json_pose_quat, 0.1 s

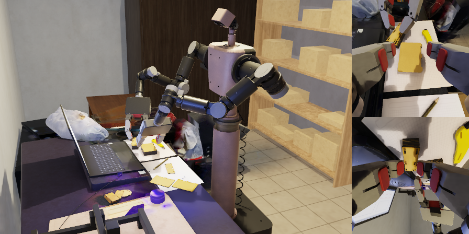R 529 -95 42, 27 65 -70, -92 40 1, 32. L 476 -7 53, 1 -71 -70, -100 3 -4, 93. Camera 956 1736 859, -32 -88 -34, -94 34 0
{"right": {"position": [0.529, -0.095, 0.042], "rotation": [0.318, -0.504, 0.774, 0.216], "gripper": 0.032}, "left": {"position": [0.476, -0.007, 0.053], "rotation": [0.264, 0.639, -0.666, 0.280], "gripper": 0.093}}

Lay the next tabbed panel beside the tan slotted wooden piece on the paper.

{"right": {"position": [0.529, -0.095, 0.045], "rotation": [0.317, -0.504, 0.774, 0.216]}, "left": {"position": [0.478, -0.006, 0.052], "rotation": [0.268, 0.643, -0.662, 0.276], "gripper": 0.092}}
